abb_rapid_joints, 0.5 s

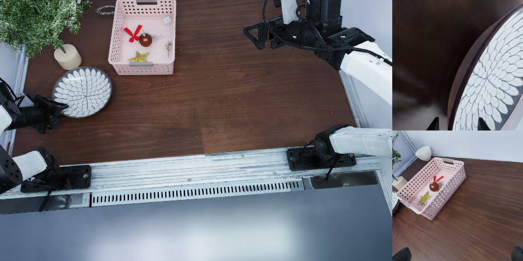R joints 21 64 50 -16 -19 10, 314 -219 241, 65 61 -46, 52 -79 -31, 94. L joints 26 63 21 -30 38 -31, 213 391 42, 49 -44 -75, 59 -47 66, 35. Camera -231 -8 843, 39 -2 -92, -8 -100 -1
T_ROB_R: MoveAbsJ [21.2,64.2,50.3,-15.8,-19.0,9.9], vmax, fine, tool0;
T_ROB_R: g_MoveTo 93.7;
T_ROB_L: MoveAbsJ [26.4,62.9,21.1,-30.4,37.8,-30.5], vmax, fine, tool0;
T_ROB_L: g_MoveTo 35.2;

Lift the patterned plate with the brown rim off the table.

T_ROB_L: MoveAbsJ [26.0,63.3,21.0,-29.3,35.5,-31.2], vmax, fine, tool0;
T_ROB_L: g_MoveTo 34.1;
